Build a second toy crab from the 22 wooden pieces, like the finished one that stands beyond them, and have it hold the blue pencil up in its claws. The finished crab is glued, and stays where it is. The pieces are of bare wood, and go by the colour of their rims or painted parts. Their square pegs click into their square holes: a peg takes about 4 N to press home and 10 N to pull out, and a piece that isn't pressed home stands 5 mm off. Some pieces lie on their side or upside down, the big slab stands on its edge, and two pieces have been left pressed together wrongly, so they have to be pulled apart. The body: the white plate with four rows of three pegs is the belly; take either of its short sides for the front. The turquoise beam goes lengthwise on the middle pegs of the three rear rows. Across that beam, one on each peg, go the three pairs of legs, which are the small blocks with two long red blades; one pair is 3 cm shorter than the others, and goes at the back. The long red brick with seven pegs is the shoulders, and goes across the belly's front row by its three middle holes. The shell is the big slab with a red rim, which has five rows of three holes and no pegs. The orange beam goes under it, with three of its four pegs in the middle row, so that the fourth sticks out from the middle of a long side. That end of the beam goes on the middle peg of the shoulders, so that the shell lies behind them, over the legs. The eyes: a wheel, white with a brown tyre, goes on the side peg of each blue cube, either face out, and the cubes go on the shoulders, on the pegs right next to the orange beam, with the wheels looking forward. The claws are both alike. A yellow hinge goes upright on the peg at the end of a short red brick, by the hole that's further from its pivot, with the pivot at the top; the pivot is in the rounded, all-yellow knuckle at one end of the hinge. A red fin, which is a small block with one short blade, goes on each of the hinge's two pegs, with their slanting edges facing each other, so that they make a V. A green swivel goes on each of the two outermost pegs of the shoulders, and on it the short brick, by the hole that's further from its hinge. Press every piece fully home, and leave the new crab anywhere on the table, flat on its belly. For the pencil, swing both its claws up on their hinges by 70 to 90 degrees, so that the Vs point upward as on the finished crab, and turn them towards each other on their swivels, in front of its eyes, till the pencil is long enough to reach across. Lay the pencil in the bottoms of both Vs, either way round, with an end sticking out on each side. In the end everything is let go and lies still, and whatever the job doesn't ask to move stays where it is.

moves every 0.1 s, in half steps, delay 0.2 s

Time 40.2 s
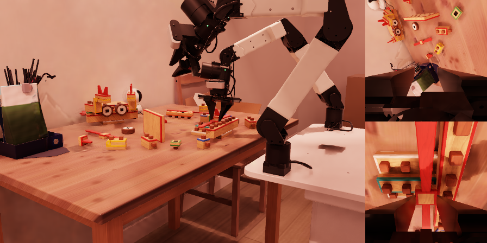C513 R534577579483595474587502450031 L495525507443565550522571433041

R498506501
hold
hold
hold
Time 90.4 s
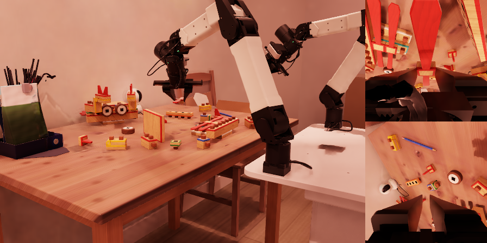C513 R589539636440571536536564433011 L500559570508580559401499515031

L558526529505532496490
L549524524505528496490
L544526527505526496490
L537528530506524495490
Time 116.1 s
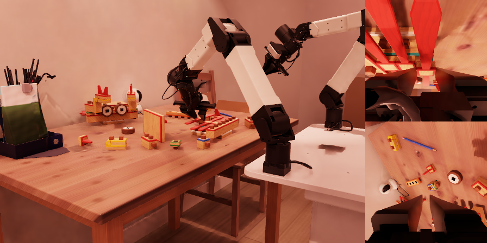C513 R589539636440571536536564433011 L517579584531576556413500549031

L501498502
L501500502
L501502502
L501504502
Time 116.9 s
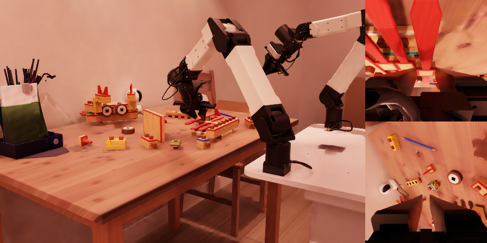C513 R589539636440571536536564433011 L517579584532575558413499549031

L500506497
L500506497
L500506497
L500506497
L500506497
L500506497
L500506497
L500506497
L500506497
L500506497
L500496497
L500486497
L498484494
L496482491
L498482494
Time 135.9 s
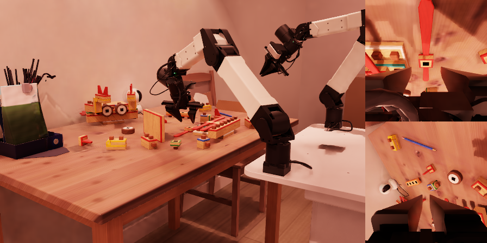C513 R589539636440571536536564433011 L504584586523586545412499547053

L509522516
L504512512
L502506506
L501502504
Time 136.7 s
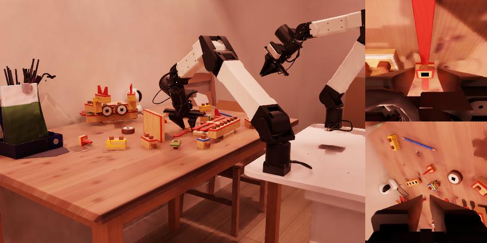C513 R589539636440571536536564433011 L506590589523586545412499548031

L503500500499500498489
L503500500500500500489
R493502497491506511540 L503470500
R485504493481512521540 L504440502
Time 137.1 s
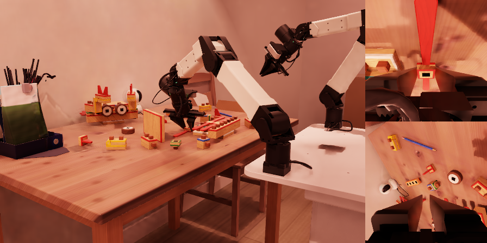C513 R589539636440571536536564433011 L506590589524586545412499547031

R485502493484510519525 L504442502
R483500493481512521506 L506450505505488489490
R480500492476516525500 L511460505506478478490
R475502489470516527500 L513458508508472470490
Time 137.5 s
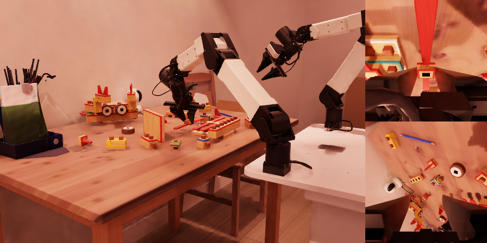C513 R587540635434568533524561425049 L506582590524586546411501546031

R473500487468516528500 L512454513512470469490
R473502487467516529500 L511458515511472467490
R475502489467514529500 L512460516509472469490
R475498489467514529500 L513462515507474465490
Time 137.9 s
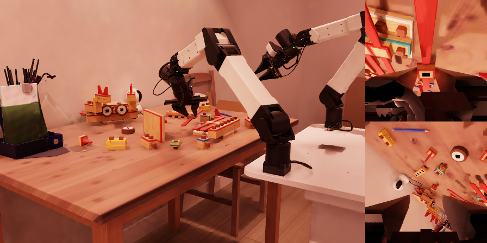C513 R583542632428563529509550414049 L510577591531579553406515532031

R475498489467512526500 L511460515507476465490
R475500489464512526500 L511462515507476463490
R475500489464510526500 L512462513506478464490
R483498493477506516500 L507470510506486478490
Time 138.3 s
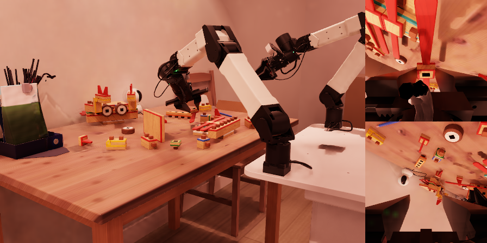C513 R578543629420555523492528404049 L513571593539569562409538514031

R484498495481504514500 L507472510505488479490
R484500495479504515500 L505474511504488478490
R484502492478504514500 L505474511504490478490
R489498495485504511500 L502480506503494488490
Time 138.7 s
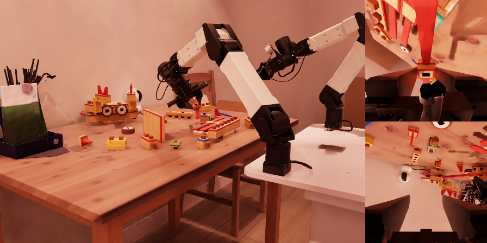C513 R574544627415550518486511402049 L516567595543561566415553507031

R489498495487502509500 L502480506503494488490
R486500495484502509500 L503478508501494484490
R485500493481502511500 L504474509503492480490
R488500494481502511500 L505478506502492482490
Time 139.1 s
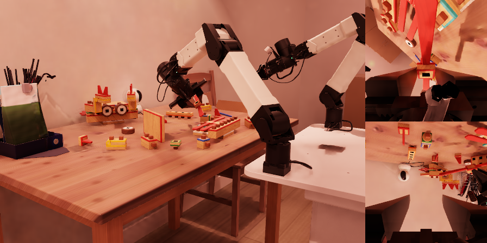C513 R572544626413546515484500401049 L517565596547556568421562503031

R493498497489502508500 L501486504503496490490
R497498500 L498486504
L497488502
L497490502
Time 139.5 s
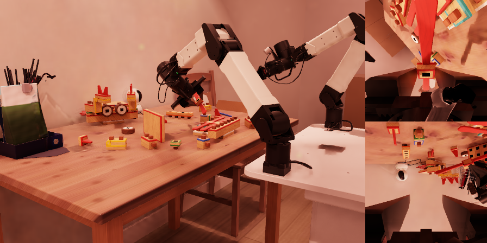C513 R571544625411543512483491402049 L518563597549552570427568500031

L497490502
L497492502
L498496501
hold
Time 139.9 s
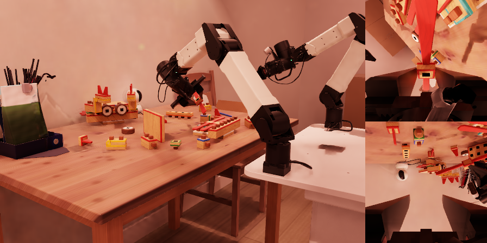C513 R570544625410543512482491402049 L518562597549552570427568501031

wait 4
R489502495486500505500 L505490504498496484490
R481504491472502513500 L511480509497492468490
R476504488462502515500 L515476511495490459490
R476500488458502518500 L515478511494492457490
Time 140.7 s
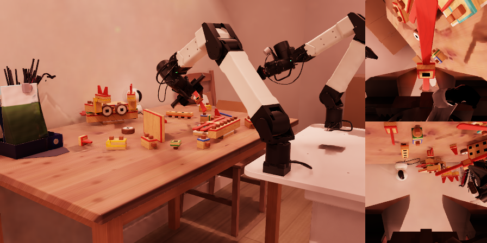C513 R569545625410541510482486403049 L518560597550549571430572500031

R476498488458500518500 L517484510490494455490
R476500488457498516500 L517486510490496455490
R476498488459498515500 L515488511487498455490
R476500488458498513500 L515486511487500455490
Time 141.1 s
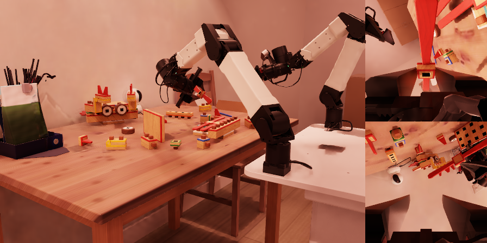C513 R565546622406534501484460410049 L521555599558537572451587495031

R476500488458496513500 L517490510486502456490
R476500488458494510500 L518490512484502457490
R476498488458494510500 L518490512482506458490
R476500488459492508500 L518490512482508458490
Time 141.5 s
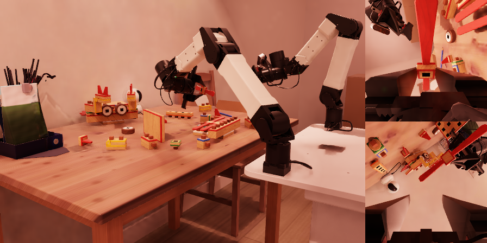C513 R560546619404525492490435424049 L523551601566525571476596488031

R476500488459492508500 L519496509481510460490
R475500486457490506500 L518500512479512461490
R475498489459490505500 L513504508484508475490
R476498488458490503500 L507508503492502489490
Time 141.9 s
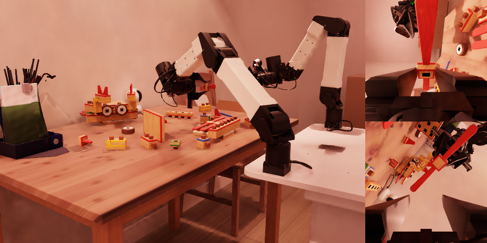C513 R556547616403517481496417445049 L526547603575514565500598479031

R476500488458488500500 L501506502
R476500488458486500500 L500506503
R476502488459486498500
R477502485459486498500
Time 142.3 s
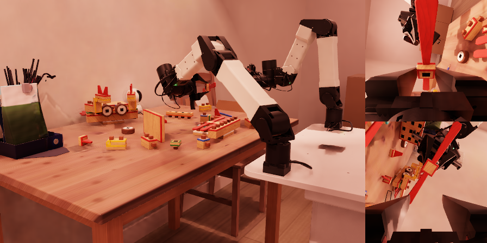C513 R550547613405508470501404472049 L527548604577510563507596475031

R477504485459484495500
R478504486461482494500
R476504488461482491500
R479504488464484491500
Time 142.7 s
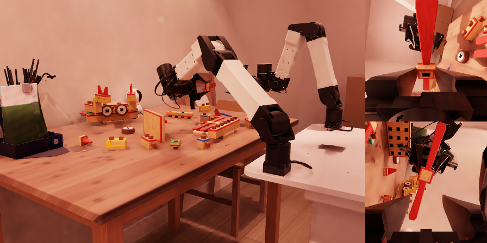C513 R546547611409501459500400498049 L527548604577510563508596475031

R486504491475490493500
R490502493484494495500
R488502494489494495500
R485506493490496497500
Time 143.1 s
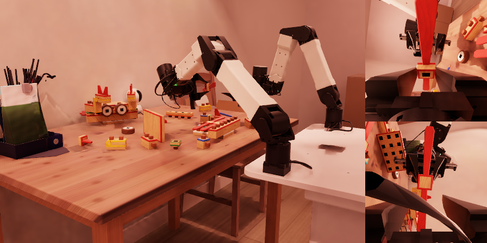C513 R543546610412497452496401515049 L527548604577511563508596475031

R485506493490496497500
R485504493490496497500
R488504497493498497500
R494506499
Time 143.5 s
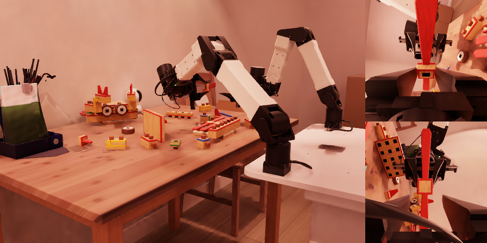C513 R541546608414495450494402520049 L527548604577511563508596474031

R497506502
R498504504
R498504501
R498504501
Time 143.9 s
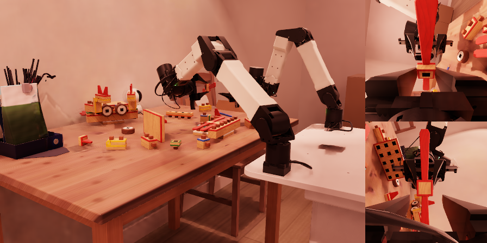C513 R540546608414495449493403522049 L527548604577511563508596474031

R500504503
R498504501
R498504501
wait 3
R482500496
R469500491
R466500487
R474502492500498500500
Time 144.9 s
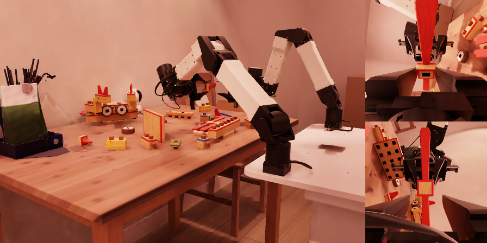C513 R537547607414495449493403522049 L527548604577511563508596474031

R478500494
R483500493
R484500492
R487500492
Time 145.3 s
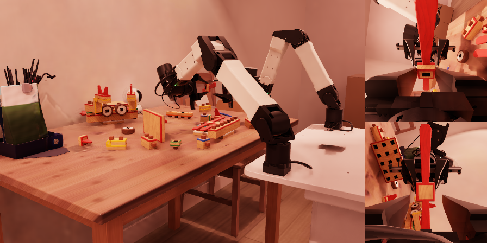C513 R532546605415495448493403522049 L527548604577511563508596474031

R489500495
R490500497
R490502497
R493502497
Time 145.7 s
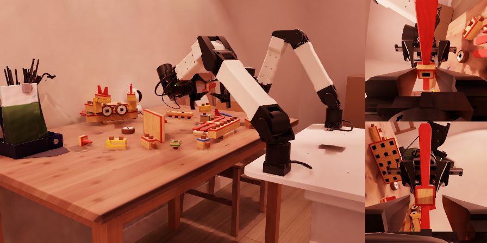C513 R530546604415495448493403522049 L527548604577511563508596474031

R496500498
R499500498500502500470
R499500498500500500470
R500500500500500500482
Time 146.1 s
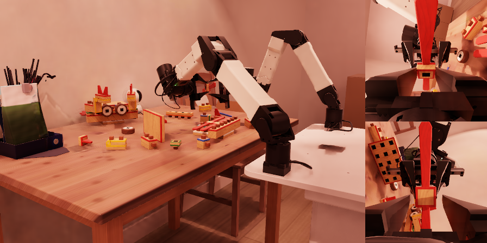C513 R529547604415495448493403522037 L527548604577511563508596474031

R500500500500500500490
R500500500500500500490
R500500500500500500490
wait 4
L500500500500500500518
L500498500500500500518
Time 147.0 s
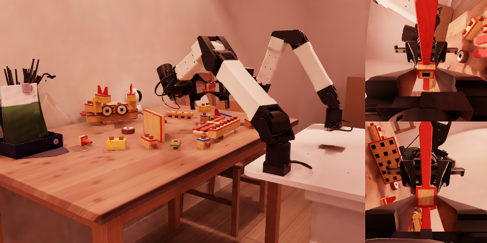C513 R529547604415495448493403522030 L527548604577511563508596474031

L500498500500500500512
hold
hold
hold
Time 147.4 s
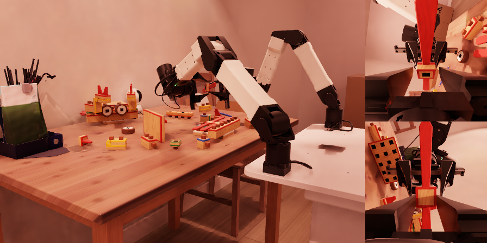C513 R529547604415495448493403522030 L527548604577511563508596474047

hold
L477498482
L453496462
L449494440496496505500
L457496427495490511500
L480500452497492510500
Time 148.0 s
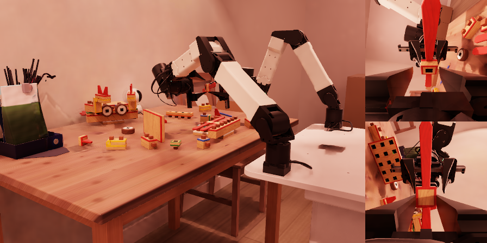C513 R529547604415495448493403522030 L521546599576512564507596474047

R498506494493502487490 L490490455500488517500
R493512487488504477490 L491486443498482524500
R493510487488504477490 L485480452499484523500
R495514489487506475490 L477480448498482524500
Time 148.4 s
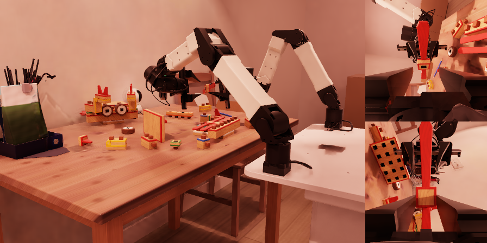C513 R529547603414498449488404524030 L519546590571520568502595470047

R495516489484506472490 L481490437492478523500
R496514488487506475490 L485488449495482521500
R496514488487506472490 L481482450496480522500
R493514487488506469490 L480486438492476523500
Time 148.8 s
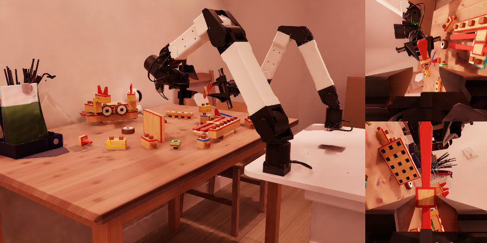C513 R527550600413509452472410533030 L516542578556533576491594466047

R495512489488506474490 L480486448494480519500
R495514489490506473490 L482484448494480519500
R493516487489506468490 L481488437491476521500
R495512489491506474490 L484484447494480519500
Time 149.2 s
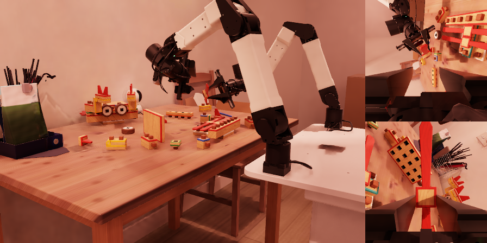C513 R525552598414521454458418540030 L512541567541543581485590460047

R497514490492506471490 L480484448494480519500
R496516488493506466490 L480488438491476521500
R497512490494506472490 L484486447493480517500
R499516488494506472490 L483486446491480519500
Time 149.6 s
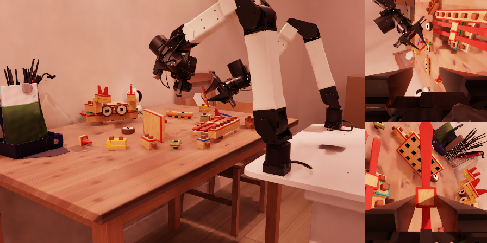C513 R524554596417533455447428545030 L510538558526550583480587454047

R498516487495506466490 L482488434490476520500
R496512488494504472490 L485488445490480517500
R501518487497506468490 L483486446490478517500
R499524488499506464490 L482488434488474518500
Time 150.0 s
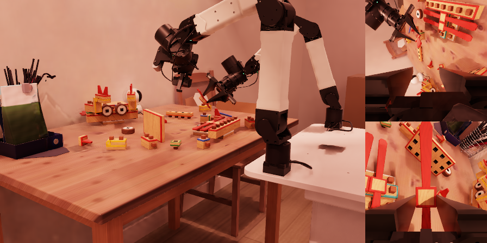C513 R522555593423546456436439548030 L507535547508556582478581446047

R501520487498504470490 L486486446492480516500
R503522488499506468490 L485488445490478517500
R501524487499506464490 L484488433488474518500
R502518489501504470490 L486486443492478516500
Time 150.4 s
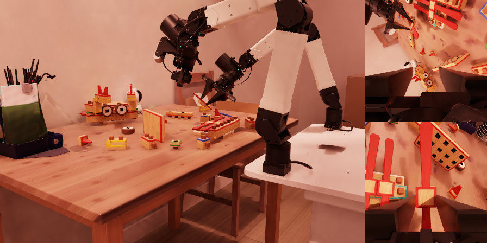C513 R520558590433560457427453549030 L504533536489562578478575437047

R505524489501504467490 L485488445489478515500
R503524488502506462490 L484488433487474517500
R506520488502504469490 L486488443491478514500
R509522489503504466490 L486488443491478514500
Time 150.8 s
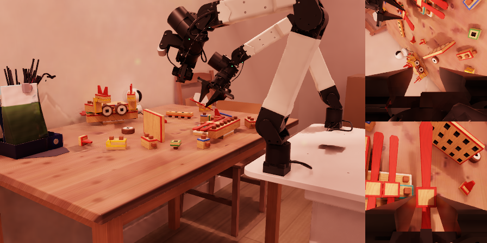C513 R518560588443571459421465550030 L501530526472564572480569431047

R505522489504504465490 L484486437489476515500
R508522487504504468490 L486486443489478515500
R512520489505502469490 L488490452489480513500
R508518494506502471490 L490490455491482511500
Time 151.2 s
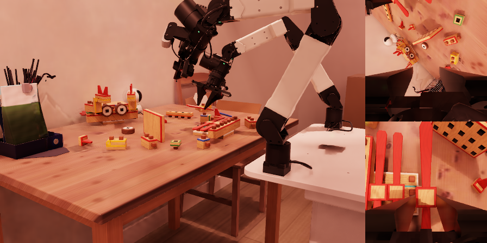C513 R517563585457581461416479550030 L498527516456565563485563424047

R511518495506502474490 L492490459493484510500
R513518493504502478490 L494492467493488507500
R510514497504504482490 L494494475495490506500
R510516497503504483490 L498496484496494505500
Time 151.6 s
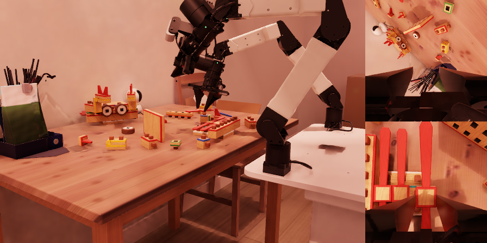C513 R516566583470588463413490549031 L496525508445564554490559420047

R509520499503502483490 L500496493
R509522496503502483490 L499498496
R509522496504502485490 L499498496
R509520496504502485490
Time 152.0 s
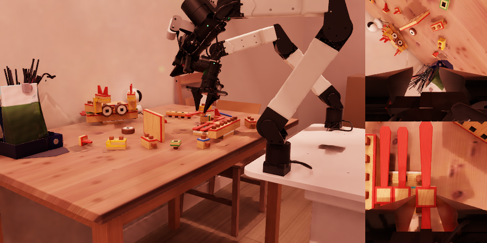C513 R516568583475590465413495549031 L495525506443564551491557419047

R509518499503502488490 L500498497
R511512502503502490490
R508506501501502494490
R508506501501502494490
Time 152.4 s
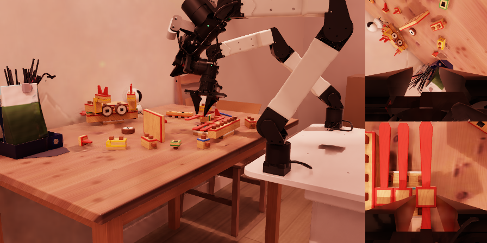C513 R516570582479592466413498549031 L495525506443564551491557418047

R508506501501502494490
R508506501501502494490
R506504501
R503502500
